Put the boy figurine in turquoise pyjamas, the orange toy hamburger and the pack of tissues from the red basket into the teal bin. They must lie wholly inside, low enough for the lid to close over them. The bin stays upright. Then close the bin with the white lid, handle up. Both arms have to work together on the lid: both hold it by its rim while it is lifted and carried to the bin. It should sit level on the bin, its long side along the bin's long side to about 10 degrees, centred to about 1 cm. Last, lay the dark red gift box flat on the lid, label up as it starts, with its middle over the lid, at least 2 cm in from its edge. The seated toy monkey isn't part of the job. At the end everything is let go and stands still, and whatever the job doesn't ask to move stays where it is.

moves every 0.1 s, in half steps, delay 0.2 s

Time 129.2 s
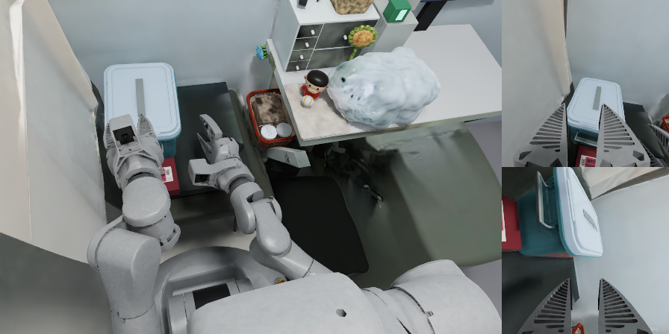C562 R494704389464534587512409541053e582672249 L454673363471546584594497534062e464673229

R511504499482502512510 L520506487499516512500
R511506497482504514509 L523508483499516510500
R514506495481506516505 L525508482498516508500
R509504496487506511500 L518504488499510504500
R509504496487506511509 L516506486500510502500
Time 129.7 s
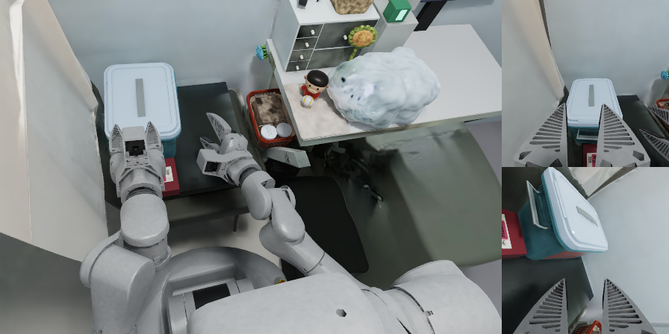C562 R498706388461544581523419555065e582672249 L458674359478543587598507520062e451672223

R512506495484506514509 L521510483500512502500
R516506494481508516505 L521508481500512502500
R510504494487506511500 L516506486500508500500
R508502494487506511509 L516506486499508498500
R513504491484506514509 L519508482499508498500e468488481
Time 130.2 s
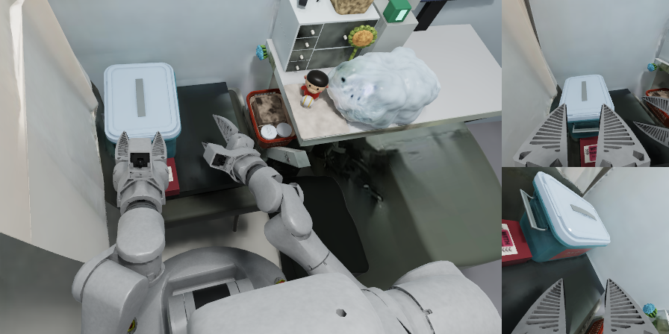C562 R500707387461550577533429562073e580672248 L462676355485544589599510512062e445671218

R515504491481508516505 L520510478499510498500e462486478
R510504492487506511500 L510506486500506500500
R508504492487506511508 L514506487499506498500
R511506490484508513508 L519508482497508495500
R513506489482510514505 L520510478497510495500
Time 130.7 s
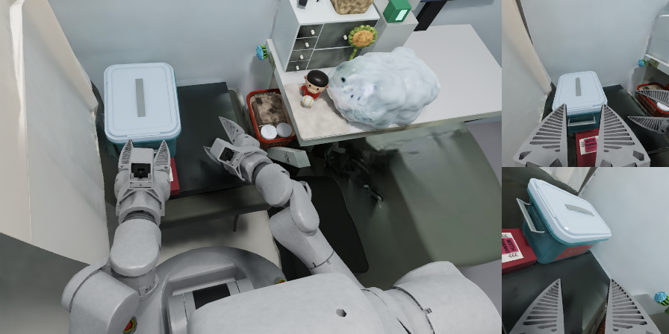C562 R503709385459555573542441569084e577672247 L466678351491545589600508506062e440668213

R510502492487506511500 L515510483499506498500e471486484
R510502492487506511500 L514508485499506496500e471486484
R511504488484508514500 L513508483499506496500
R514506487481510516500 L520510478497508495500
R509504490487508511500 L516508486497506495500
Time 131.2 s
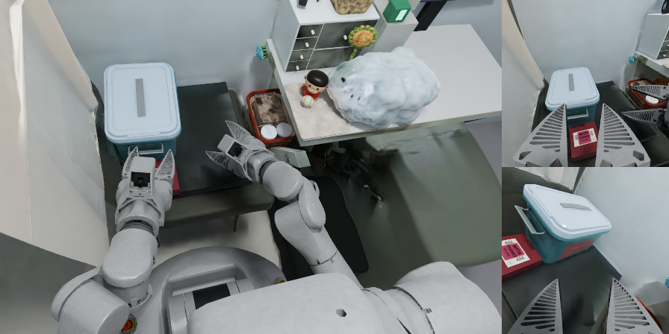C562 R506710382458560568552455573088e575672246 L469680346498547588600505500062e435665208

R508502492489508512500 L512508485497504495500
R511504488486508513500 L516510479497506495500e471480482
R514506485482508514500 L520512476498508493500e464476478
R509502490487506511500 L510508486
R505498495492506508500 L513508483497504495500
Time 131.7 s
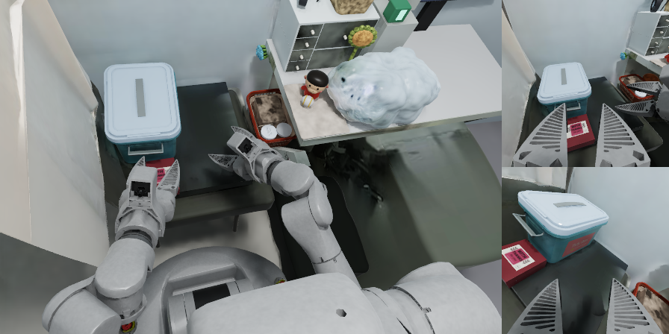C562 R509712379456565562561470574088e572672246 L473683342504549587600501495062e432662203

R505498495492506508500 L516508479495506495500
R508500494491506510500 L519512476496508493500e476478481
R505498497494504507500 L515510483497506495500e472478489
R500500498 L510510484497504495500
L509512480497504495500
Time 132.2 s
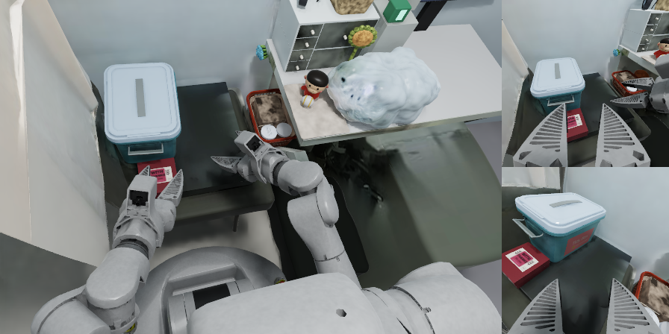C562 R511713377455566560565478573088e570672246 L476685337511551585599496490062e428658199

R498496501 L517512475496506493500
R498496501 L513508483497504495500
R498496501 L513506483497504495500e482480489
L514508479498506493500e477474484
L512510476496506493500
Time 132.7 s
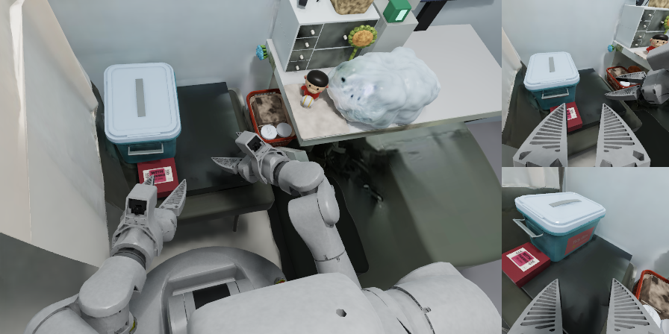C562 R511713377455566560566479572088e570672246 L479687332516554583599492486062e425654194

L511510482495504495500
R489504501497502505500 L511508482497504495500
R480508499494506509500 L514510477497504495500
R474514497494508509500 L513510472495504495500
R478510497495504505500 L506506483497504495500e484478490
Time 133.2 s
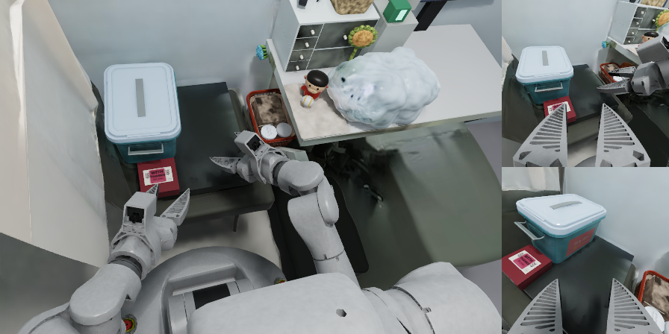C562 R510713377454566559567482572088e568672246 L481690327522555580598487483062e422649191

R477510494494502507500 L510504486497504495500e481478493
R472512495494504507500 L508506485
R470514495492506508500 L504508484497502497500
R468514494492506508500 L504506484497502495500
R468512496492506508500 L508506484497502495500
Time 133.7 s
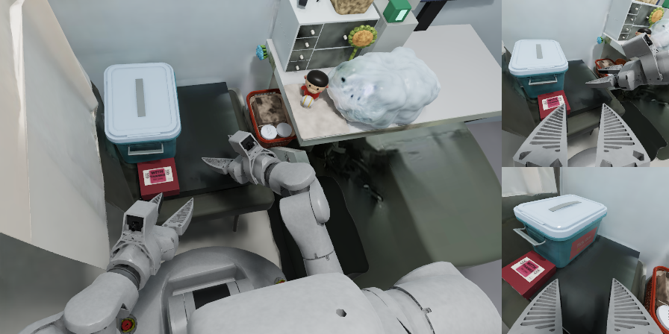C562 R504716376453567558571491569088e562672245 L483691323525557578597484480062e420644187

R474510496495504505500 L507504487
R476510496495504505507 L505504489499502498500
R473512493492504506507 L505502487499504496500e485478494
R467512492492506506500 L506504485497502495500e483476494
R467512494492506506500 L507508481495502495500
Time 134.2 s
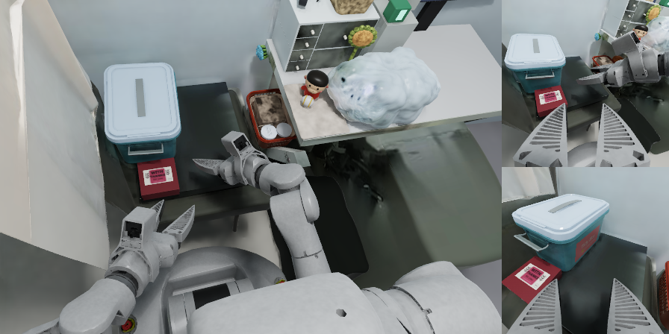C562 R498719375452567556575499566094e556670245 L484692320529557577596481478062e419641185

R468512494492504506500 L504508484
R476508496495504505500 L505506489
R476508496495504503506 L503506488499502498500
R471512493493502504506 L503504486497502497500
R468514494491502504500e489498512 L502508484497502497500
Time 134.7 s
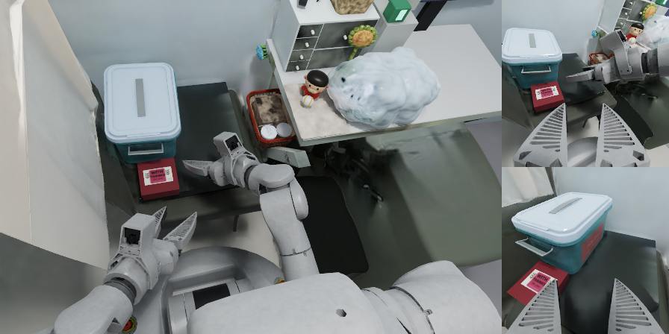C562 R493721374451568555578506563097e550669246 L486693316532558575595478477062e417636183

R468512494493504504500 L504508483497502497500e487478495
R470512495493504502500 L504506483497502497500e484476496
R477508494495502503500 L501506488
R474508496493500502508 L501506488497500497500
R472512495494500500508e494500517 L504506484497502495500
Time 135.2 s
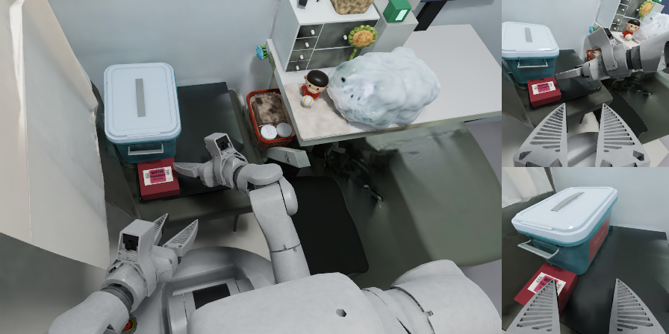C562 R486724372450570552579512560100e546668248 L486694312534560573594476476062e416632181

R468512494494500500505e493500519 L504506483
R472514495492502500500 L503508482497500497500
R472512495492502500500 L500508484497500497500
R474506496 L501504490e485480502
R476508498495500497509 L501502488497502497500e484478504
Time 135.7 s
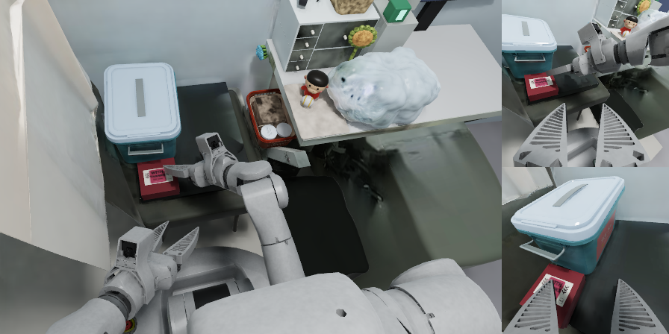C562 R480727371450573547580517558107e542667251 L487696308536560571593473475062e415628179

R473512499493500496509e485496525 L500506484
R470510503493502494505e482494529 L503508482497502497500
R471512501493502494500 L500506484
R469510500493502494500 L498506483497500497500
R477506500495502497500 L499506487e489482501
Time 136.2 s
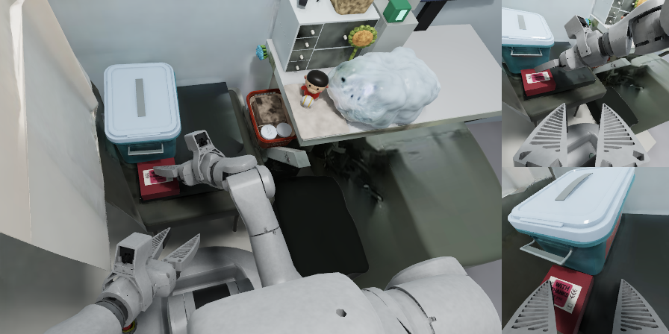C562 R474730371453577544581518555115e537665255 L488696304539561569592470474062e413624178

R477504502496506493500 L500506485497502497500e487480503
R478506505497512487500 L499508479495502497500
R467502502498514485500 L501508473495502497500
R467500500497512487500e471480517 L500508477495502497500
R472494489501510490500 L497506479
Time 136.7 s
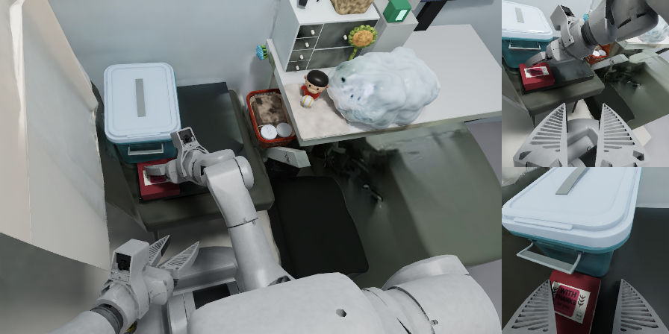C562 R469732372463582544587513548115e530660258 L488698299541563566591468474062e412618176

R487490484505512487500 L496508476495502497500
R488492474505514487500 L494508474495502497500e490466498
R492496475505512489500 L496508476e489468501
R499502473504510493500 L499508479497500497500
R502506469503510495500 L494506482496502499500
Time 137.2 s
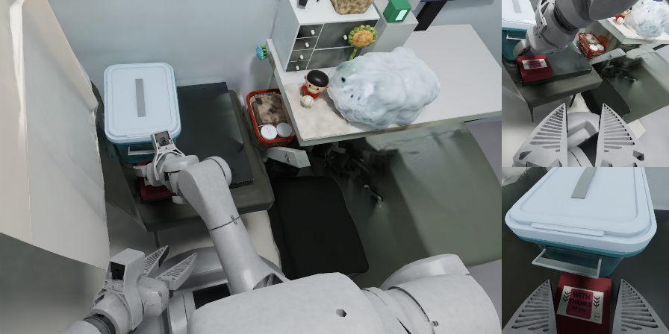C562 R464729368476584550592504538115e527658256 L487699294544564563590465473062e412612174

R503506466503510497500 L489506485
R503506466502510499500 L494506482496502499500
R504506468502510499500 L491506485
R503506472502508499500 L493506488496500499500
R503502474502506499500e515508481 L491506487e491478504
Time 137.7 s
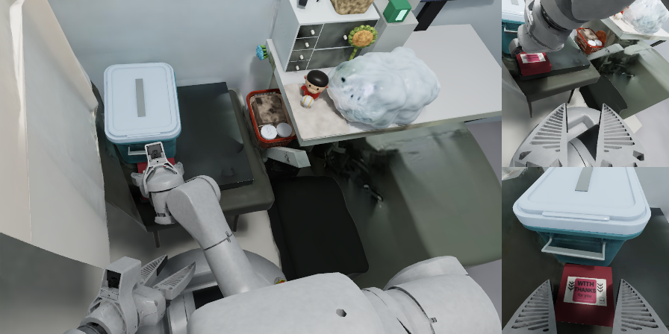C562 R465729362483582554595500530115e528658250 L487700289546565561589464472062e412607173

R504500476502506500500e517510482 L493506486496500499500e490476506
R511502482502506499500 L496504484
R507502481502506499500 L495504488497502497500
R505500481 L492504490
R508500485502504499500 L492504490
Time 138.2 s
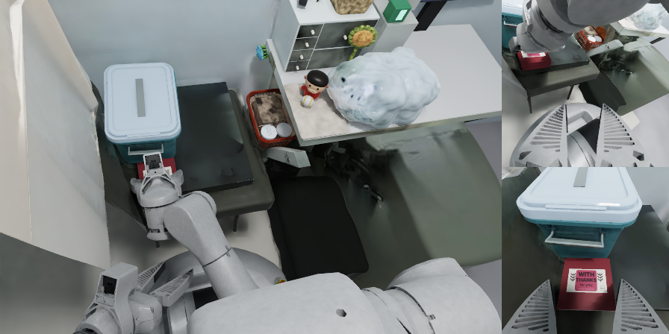C562 R465729357486581556597500525115e530659245 L485700286547566559588463472062e411603173

R509500488502506499500 L492504492
R507500489 L491502496e492484508
R506500493 L491502496498500500500e489484510
R505500497 L496504493
R504500499 L496504493
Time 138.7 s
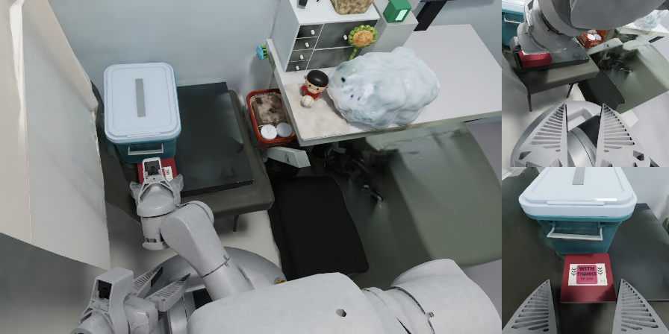C562 R466728354487581557597500522115e530658242 L484701284547567558588462472062e411600172

R504500499e508506502 L496504493
R504500499e508506502 L493504496
L492502498500500502500e492488508
L492502498e489488510
L497500497
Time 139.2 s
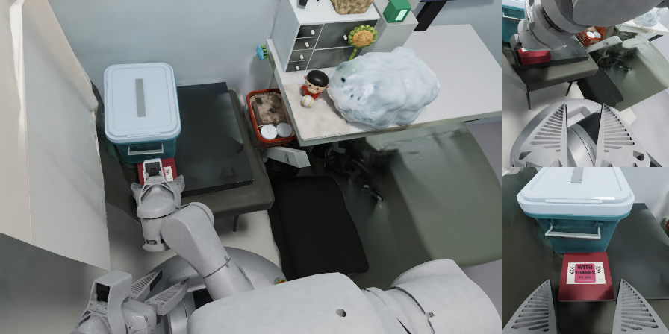C562 R467729354488581557598499522115e531659242 L484701282547567557588462471062e410598173

L495500497499500498500
L494500499
L495502497
L495502497
L494502499e492490508
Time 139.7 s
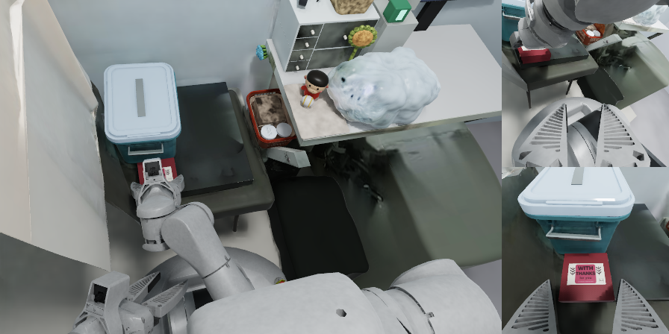C562 R467728354488581558598499522115e531659242 L483701281549568555587461471062e409595173

L492502500e491490510
L494502499498500500500
L494502499
L499502498
hold
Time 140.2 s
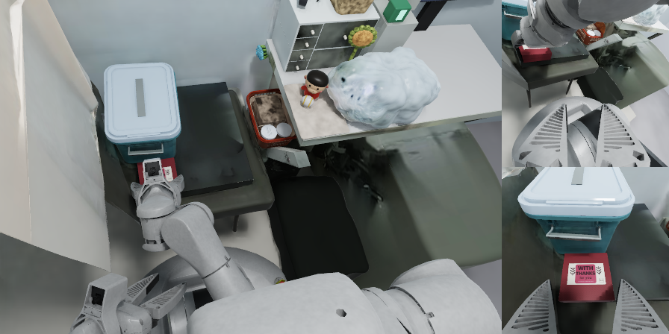C562 R467728354488581558598499522115e531659242 L483701280549568555587461471062e409594174

L496502499
L496502499
hold
hold
hold
R499518512
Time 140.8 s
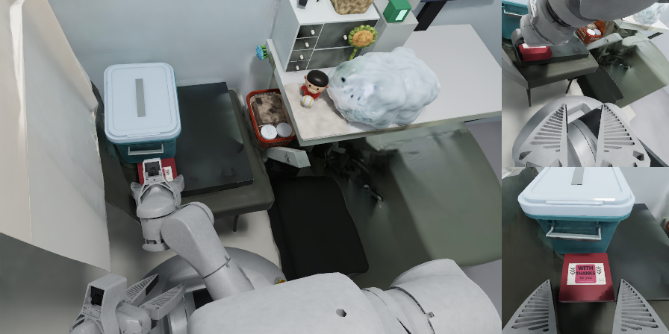C562 R467728354488581558598499522115e531659243 L482702280549568555587461471062e409594174

R498530524
R502526523
R499522520
R499524518
R499524518
R501516513
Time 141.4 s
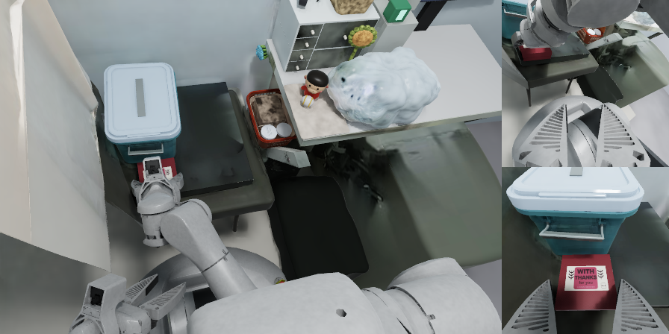C562 R466734359488581558597499522115e531660246 L482702280549568555587461471062e409593174

R501512511e510510517
R501514511e510510517
R503512513
R500510508
R500510506
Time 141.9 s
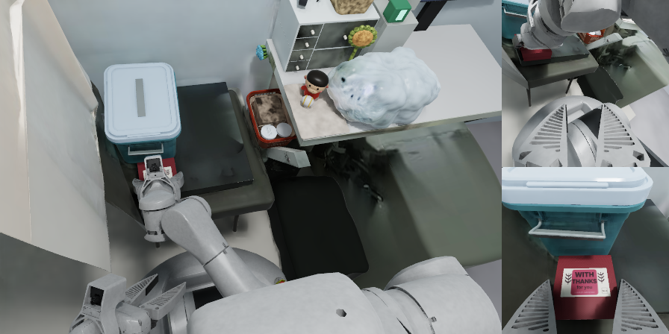C562 R465737361488581558597499522115e532661250 L482702280549568555587461471062e409593174

R500510506
R500512508
R500510506
R501506502500500500493
R502504500500500500493e509506504
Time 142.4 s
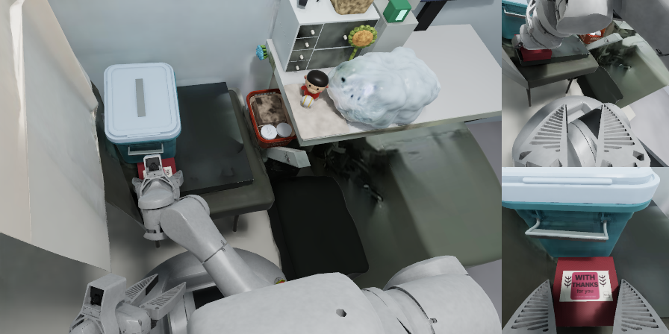C562 R465739363488581558597499522117e532662251 L482702280549568555587461471062e409593174

R502504499500500500486e509506504
R502504499500498500493
R502504499498498500493
R502506499498500500493
R502504499
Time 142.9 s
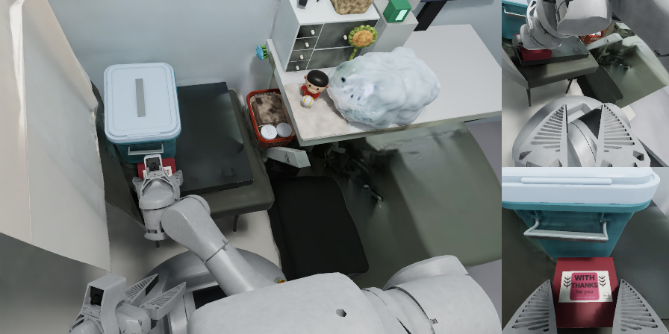C562 R465739363487580558597499523114e533662252 L482702280549568555587461471062e409593174

R502504499
R502504499
R502504499
R502504499
R502504499
R502504499
R502504499
R502504499
R502504499
R502504499
R502504499
R499486498498498500490
R497466495498496500490
R482470491494484500490
R469488486487474503490
R470490486487468501490
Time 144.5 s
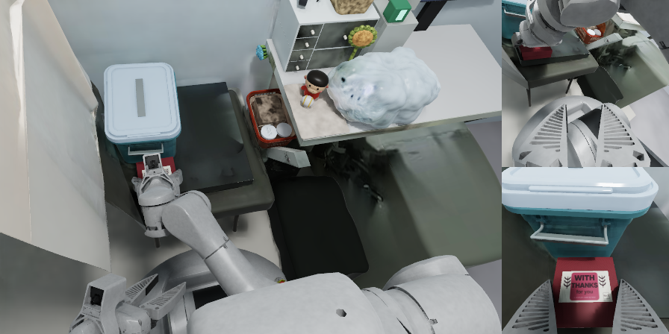C562 R463735361485582555596499528114e533662254 L482702280549568555587461471062e409593174

R474484489489466501490
R480478482493466504490
R485472478495466505490
R495462455499468510490e571534530
R503452439504472517490e600544513
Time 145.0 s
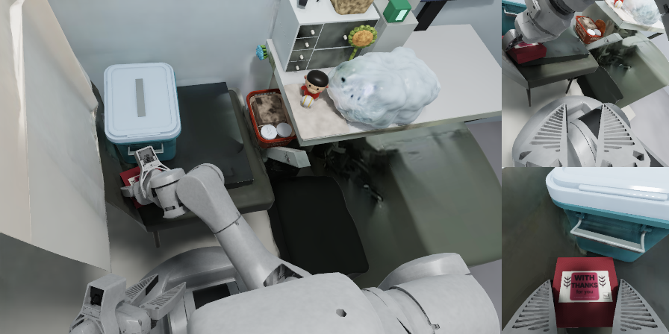C562 R456733354468587538584507554113e539665262 L482702280549568555587461471062e409593174

R527438449516478517490
R533424451523482516490
R527412474527486517490
R520408495529486518490e620512516
R508408527529482516490e610500561
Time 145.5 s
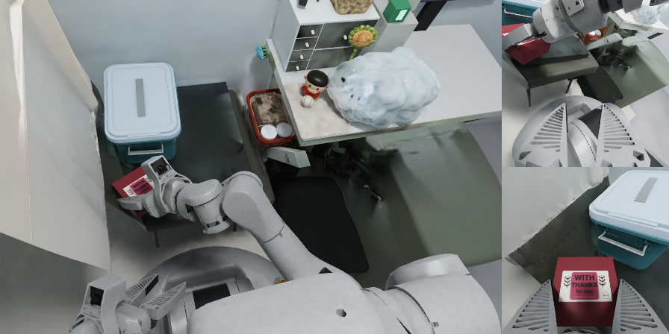C562 R458714343447575541570511570113e561672265 L482702280549568555587461471062e409593174

R501412552528480511490
R491418576525478508490
R482428586523476506490e553464623
R488452579516484502490e536466602
R494472554508490500490
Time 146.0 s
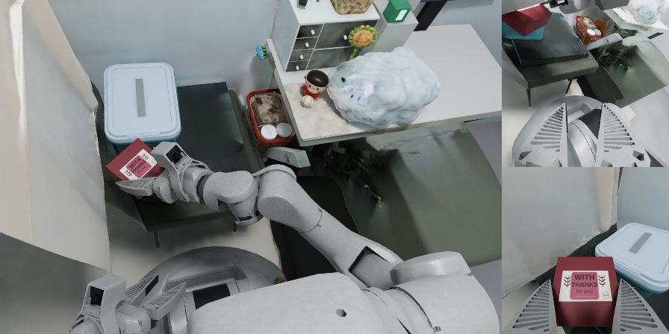C562 R456694354432559543555502583112e580671278 L482702280549568555587461471062e409593174

R495484530504494499490
R493488519502494499490
R492492515
R497494514502496500490
R496496507e512488519
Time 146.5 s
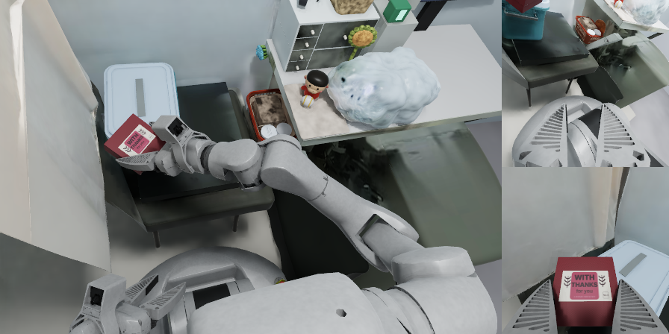C562 R455690364430558542550499586112e583666292 L482702280549568555587461471062e409593174

R498496510
R498494514502498499490
R497494512
R497494505
hold
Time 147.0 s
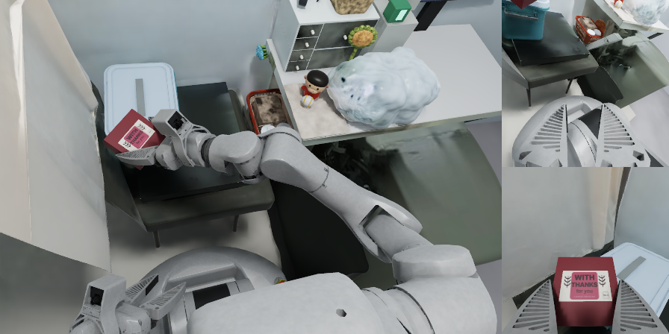C562 R454689366429558541549498587112e584664295 L482702280549568555587461471062e409593174

R497500497e507496506
R497500497e507496506
hold
hold
hold
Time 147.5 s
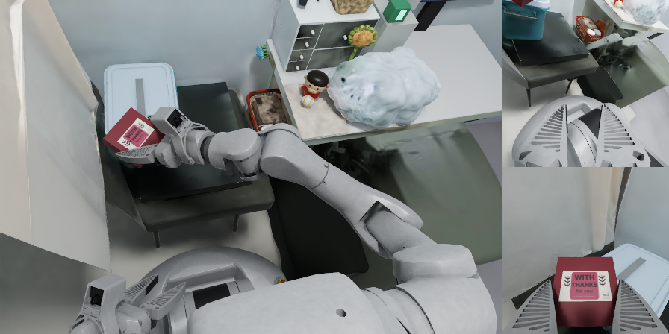C562 R454689366429558540548498588112e584662299 L482702280549568555587461471062e409593174

R495496521501494496490
R489490543502490490490
R490488570502490486490
R487490577500492485490
R488490579499494487490
R490492580495496486490
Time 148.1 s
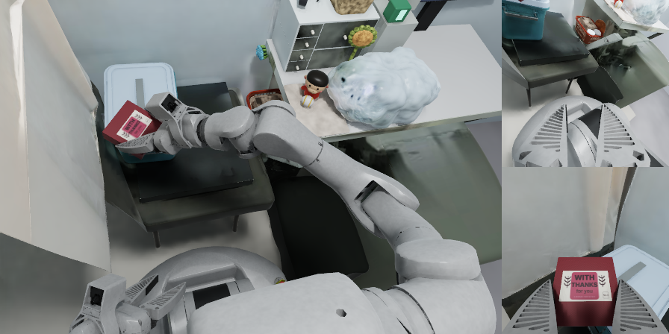C562 R452689376432564534542496591112e579655309 L482702280549568555587461471062e409593174

R491494584493496486490
R490492586493498488490e454424569
R494490587493500488490
R496486581493500488490
R494486573497500489490
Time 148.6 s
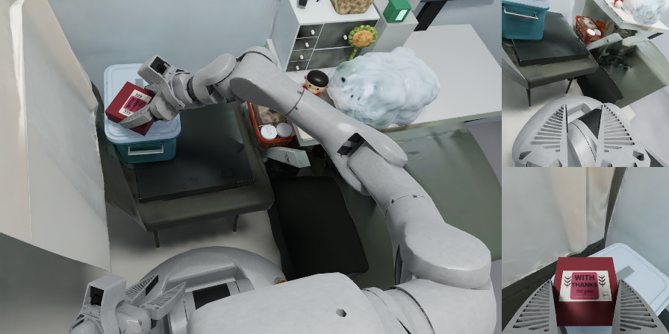C562 R450692393439575526538499592111e568641324 L482702280549568555587461471062e409593174

R494486554498502493490
R496494540500502494490
R498504532500500494490
R499506529
R499500520500500498490
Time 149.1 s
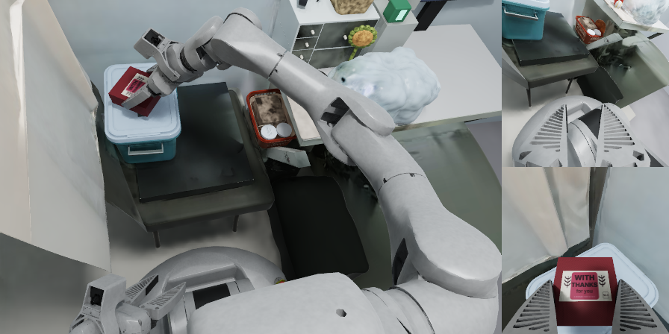C562 R450692405445580523538499592111e558630331 L482702280549568555587461471062e409593174

R499506510
R499510504
R501512502
R502514500
R502518499
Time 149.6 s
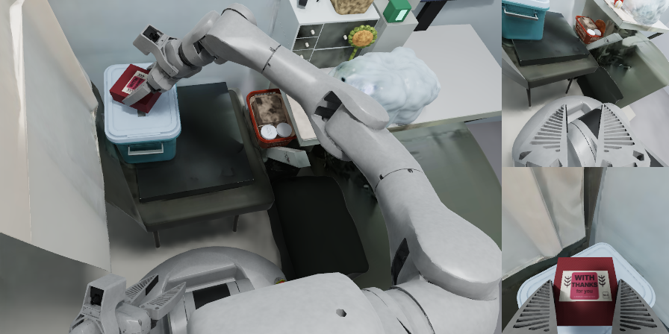C562 R449693407445580524538499592111e556628331 L482702280549568555587461471062e409593174

R502518499
R502518499
R502516499
R500512498
R500508498
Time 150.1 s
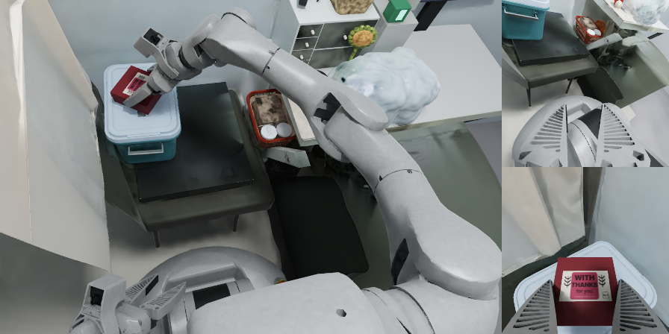C562 R450696408445580524538499592111e556628331 L482702280549568555587461471062e409593174

R502506499
R502506499
R502506499
R502506499
hold
hold
